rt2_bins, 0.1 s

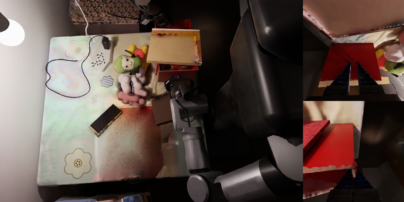R 190 -457 91, -46 0 -89, 0 -100 0, 3. L 196 -174 86, 0 -66 -75, 100 0 0, 21. Camera 331 194 956, -2 -28 -96, -100 6 0

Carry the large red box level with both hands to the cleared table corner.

0 128 129 128 127 127 127 165 128 130 128 128 128 128 205
